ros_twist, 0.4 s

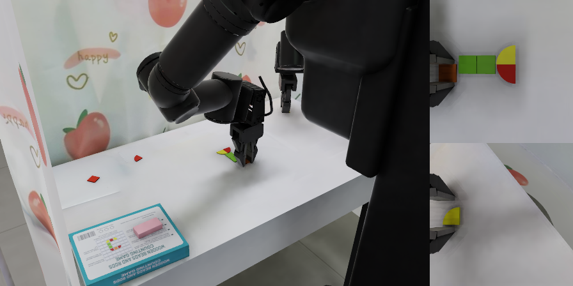R 473 -346 19, 1 0 -100, -79 61 -1, 36. L 294 -14 15, 0 0 -100, 0 -100 0, 24. Camera -466 644 674, 69 -50 -52, -59 -81 0

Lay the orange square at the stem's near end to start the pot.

right_twist: {linear: {x: -0.001, y: -0.001, z: -0.009}, angular: {x: 0.00, y: 0.00, z: 0.00}}
right_gripper: {position: 0.036}
left_twist: {linear: {x: 0.004, y: -0.001, z: 0.000}, angular: {x: 0.00, y: 0.00, z: 0.00}}
left_gripper: {position: 0.019}
